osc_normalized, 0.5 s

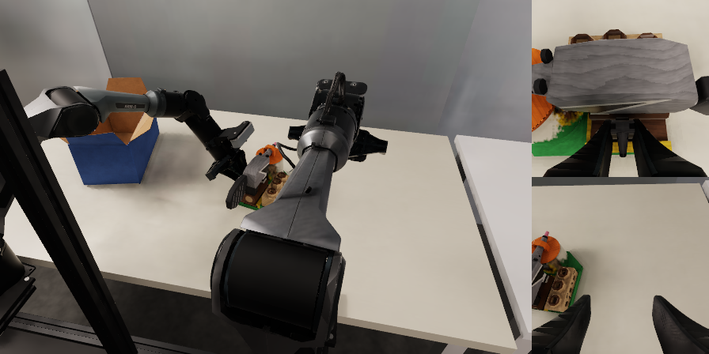R 257 -318 236, 69 -7 -72, -9 -100 1, 54. L 352 -112 49, -12 -61 -78, -97 22 -2, 17. Camera -316 -294 630, 75 15 -64, 20 -98 1

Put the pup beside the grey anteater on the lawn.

[0.000, 0.000, 0.000, 0.000, 0.000, 0.000, -0.08, 0.001, 0.003, -0.070, 0.000, 0.000, 0.000, 0.95]
